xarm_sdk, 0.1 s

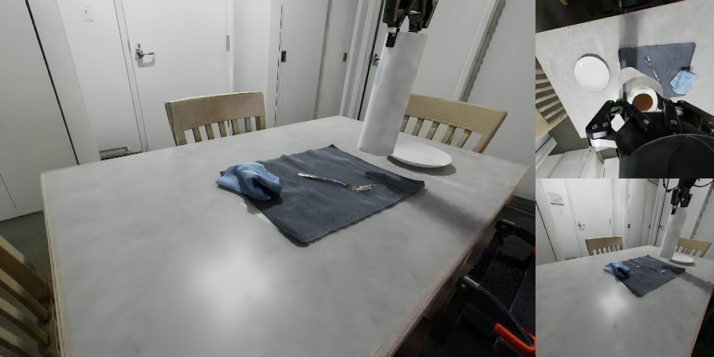R 505 -141 323, 2 1 -100, 19 98 2, 62. Camera 188 516 310, 67 -58 -46, -64 -77 5
arm.set_servo_cartesian([505.1, -140.8, 323.1, 179.0, 0.9, 169.2])
arm.set_gripper_position(595)

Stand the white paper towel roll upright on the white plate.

arm.set_servo_cartesian([494.9, -192.4, 326.9, 180.4, 0.1, 165.2])
arm.set_gripper_position(207)
